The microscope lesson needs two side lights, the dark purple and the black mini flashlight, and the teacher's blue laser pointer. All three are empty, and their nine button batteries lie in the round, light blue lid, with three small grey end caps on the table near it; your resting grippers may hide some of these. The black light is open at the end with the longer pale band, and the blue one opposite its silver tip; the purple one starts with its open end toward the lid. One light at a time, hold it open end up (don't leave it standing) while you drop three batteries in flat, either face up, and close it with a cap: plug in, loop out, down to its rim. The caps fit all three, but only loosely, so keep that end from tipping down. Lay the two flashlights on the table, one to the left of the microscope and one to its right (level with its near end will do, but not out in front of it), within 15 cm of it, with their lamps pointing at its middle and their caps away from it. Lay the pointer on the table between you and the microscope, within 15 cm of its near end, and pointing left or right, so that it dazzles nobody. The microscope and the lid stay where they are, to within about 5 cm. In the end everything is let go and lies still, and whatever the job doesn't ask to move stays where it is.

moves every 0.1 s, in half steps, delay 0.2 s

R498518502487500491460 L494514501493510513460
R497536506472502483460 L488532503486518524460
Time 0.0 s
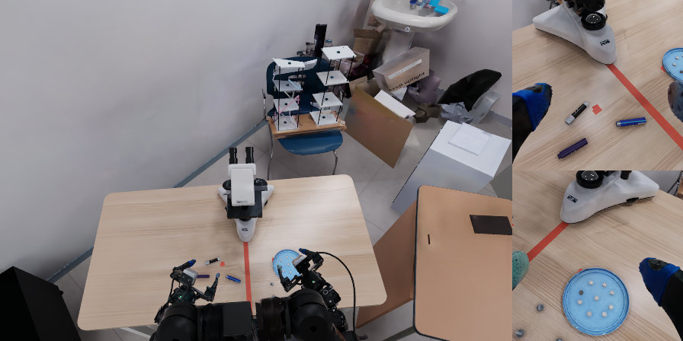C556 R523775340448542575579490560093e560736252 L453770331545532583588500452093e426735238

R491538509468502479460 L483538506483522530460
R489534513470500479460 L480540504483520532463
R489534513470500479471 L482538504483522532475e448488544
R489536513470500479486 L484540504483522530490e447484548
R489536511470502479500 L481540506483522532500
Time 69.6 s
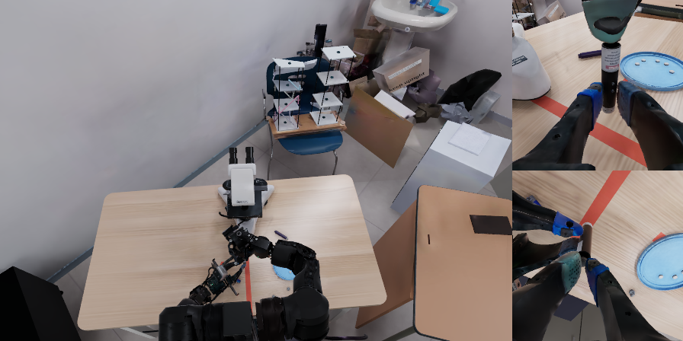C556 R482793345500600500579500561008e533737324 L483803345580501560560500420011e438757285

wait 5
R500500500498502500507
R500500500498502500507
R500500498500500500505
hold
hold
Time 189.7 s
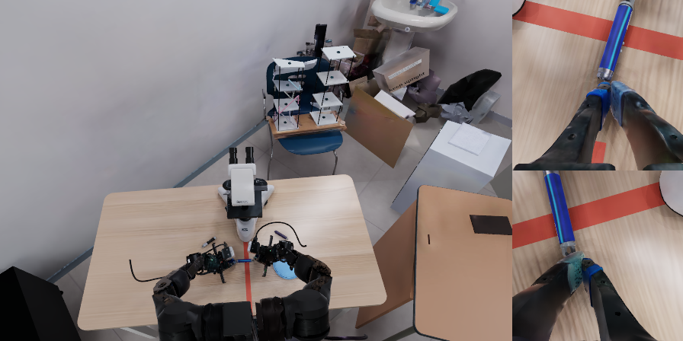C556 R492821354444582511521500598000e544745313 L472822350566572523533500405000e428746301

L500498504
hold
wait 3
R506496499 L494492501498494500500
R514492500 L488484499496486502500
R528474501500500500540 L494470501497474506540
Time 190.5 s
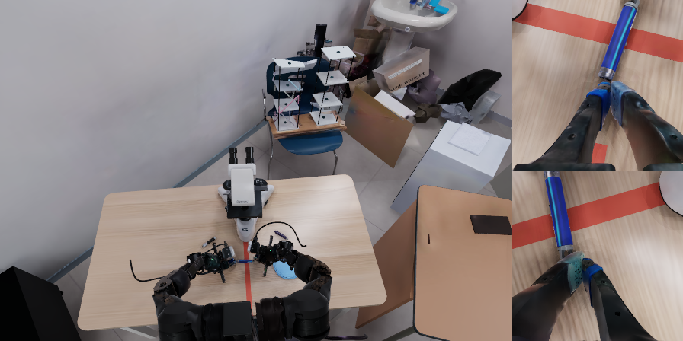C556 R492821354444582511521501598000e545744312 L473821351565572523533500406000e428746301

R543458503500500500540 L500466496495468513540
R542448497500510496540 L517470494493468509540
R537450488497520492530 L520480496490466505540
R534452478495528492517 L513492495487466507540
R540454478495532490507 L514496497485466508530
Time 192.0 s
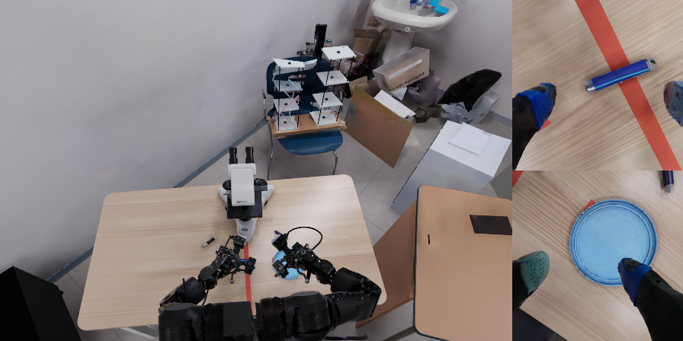C556 R521795344474593526574502567059e574730296 L479815352520591536592494462086e434752295

R513488495500508498500 L504500502494486503500
R506494497 L504500504492480505500
L508500503489472507500
L512498503492478505500e539506504
L508500503492478505500e540506502
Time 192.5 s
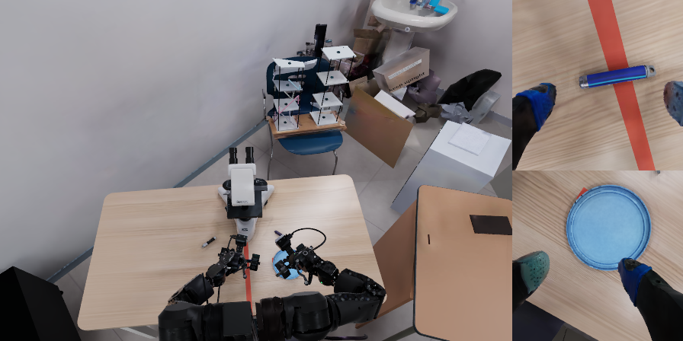C556 R523793342478594526579501562059e575727295 L481815352510594531598496481086e440753297

L506504499487470505500
L510506495488478503500
L504500502496490502500
L494500503
L494500501
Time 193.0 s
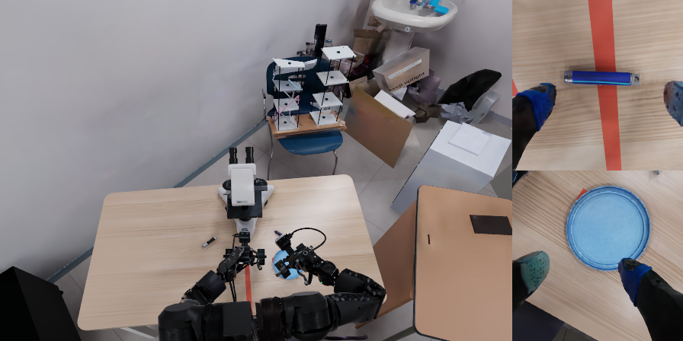C556 R523793343478594527579501562059e575727295 L484815353501597525600499499086e449754299

hold
hold
L496510500500504500500
L496518500500508500500
L496522498500510500500
L500520496
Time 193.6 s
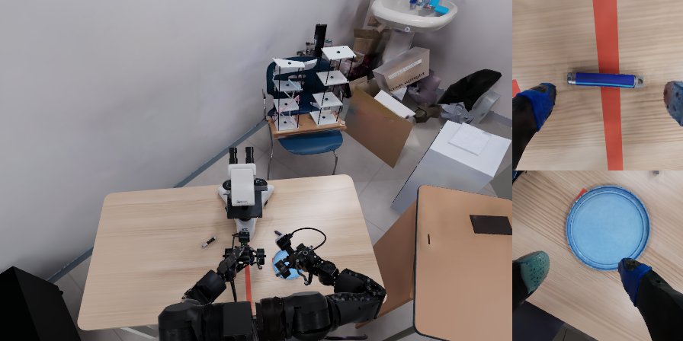C556 R523793343478594527579501562059e575727295 L483816353501597525600500499086e449754299

L502518496
L504516496
L504512496
L504512496
L504514496
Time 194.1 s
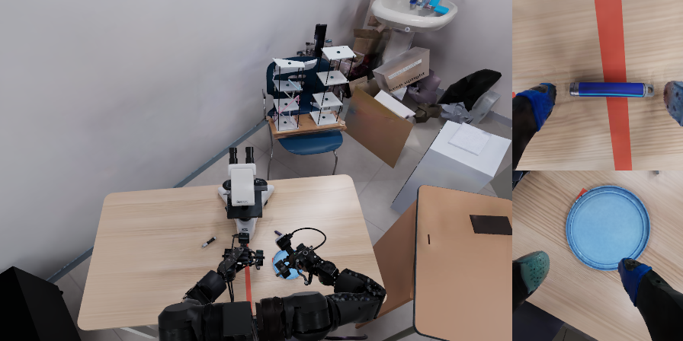C556 R523793343478594527579501562059e575727295 L483820354501597526600500496086e450754299

L504510496500500500492
L504506496500500500492
L506502495500500498495
L504502496
L502502496
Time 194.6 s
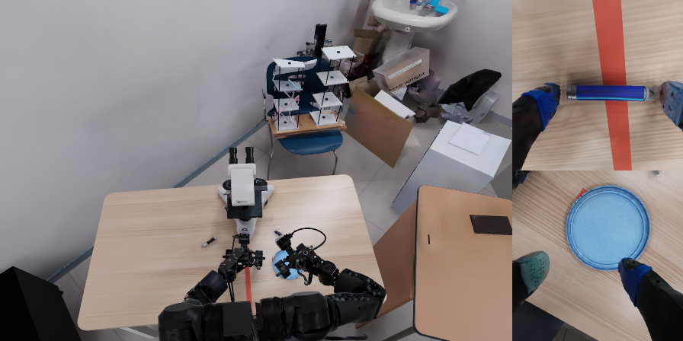C556 R523793343478594527579501562059e575727295 L483821354501597526600500496079e451754299

L502502496
L500502498500500500491
L500500500500500500491
L500500500500500500495
hold
hold
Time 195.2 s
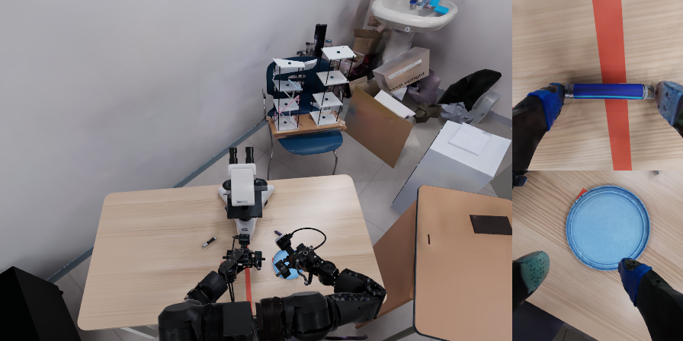C556 R523793343478594527579501562059e575727295 L483822353501597526600500496072e451754299

hold
hold
hold
hold
hold
L500500500500500500495
L500500500500500500495
L500500500500500500495
L500500500500500500506
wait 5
L500500500500500500514
L500500500500500500514
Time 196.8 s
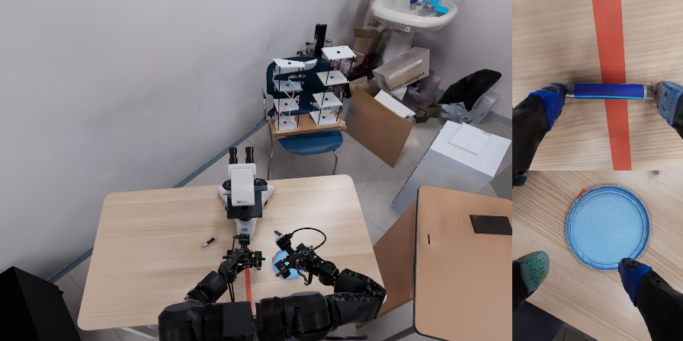C556 R523793343478594527579501562059e575727295 L483822353501597526600500496071e451754299

L500500500500500500510
hold
hold
hold
hold
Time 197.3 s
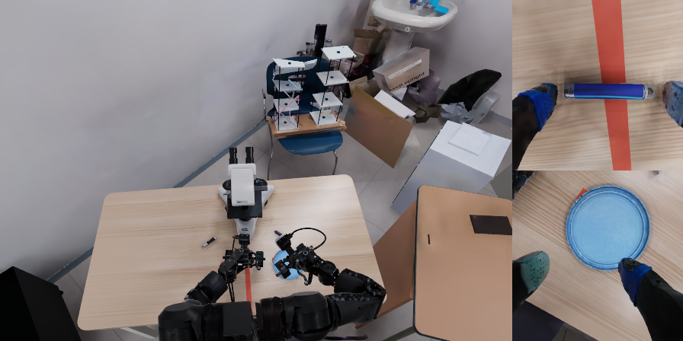C556 R523793343478594527579501562059e575727295 L483822353501597526600500496084e450754299

L500482498
L498464498
L487448491508510499500
L476444481516520498500
L468444469520524498500
L470444465518526498500e439506438
L477452470516522498500e458506442
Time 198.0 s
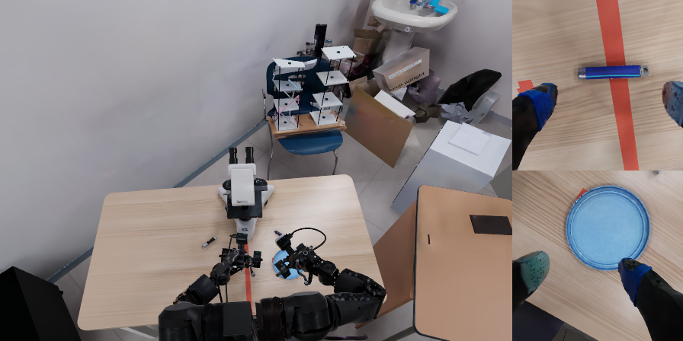C556 R523793343478594527579501562059e575727295 L480811351505595532599499488084e442754295

L483460476513516495500
L488478485508508499500
L493492495
hold
hold
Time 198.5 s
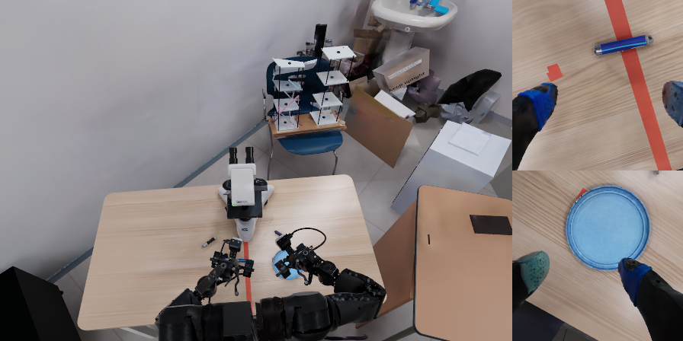C556 R523793343478594527579501562059e575727295 L475802345511591541597500475084e432754286

hold
hold
hold
hold
hold
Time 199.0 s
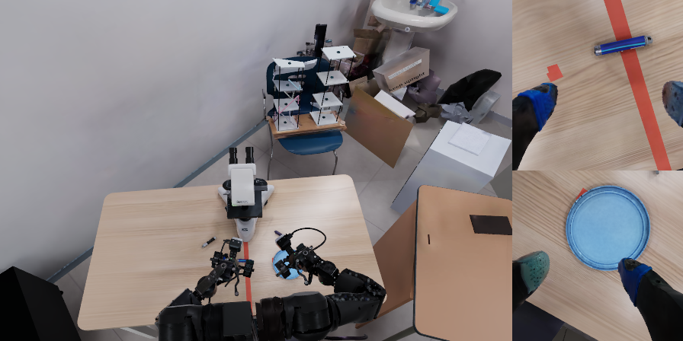C556 R523793343478594527579501562059e575727295 L475802345511591541597500474084e432754285

hold
hold
hold
hold
hold
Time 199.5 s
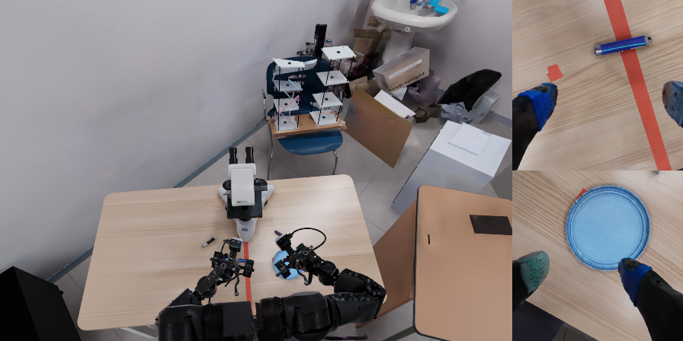C556 R523793343478594527579501562059e575727295 L475802345511591541597500474084e432754285

hold
hold
hold
hold
hold
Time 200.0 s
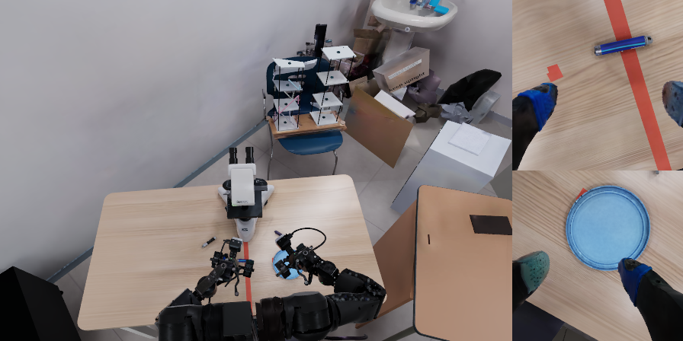C556 R523793343478594527579501562059e575727295 L475802345511591541597500474084e432754285

done
